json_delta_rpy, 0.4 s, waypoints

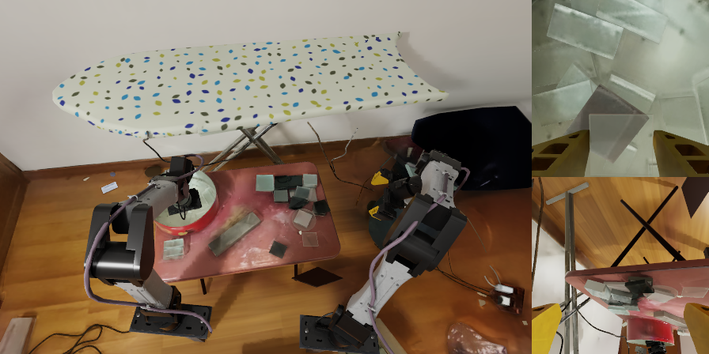R 381 -343 114, 22 47 -86, -97 15 -17, 94. L 336 266 38, 30 15 -94, 39 -92 -2, 46. Camera -98 -18 868, 57 3 -82, 8 -100 2

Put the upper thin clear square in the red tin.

{"right": {"position": {"x": 0.0, "y": 0.2, "z": 0.1}, "rotation": {"roll": -0.1, "pitch": -0.1, "yaw": 0.1}}, "left": {"position": {"x": 11.9, "y": 10.8, "z": 10.6}, "rotation": {"roll": 1.1, "pitch": -4.0, "yaw": 1.3}, "grip": 0.45}}
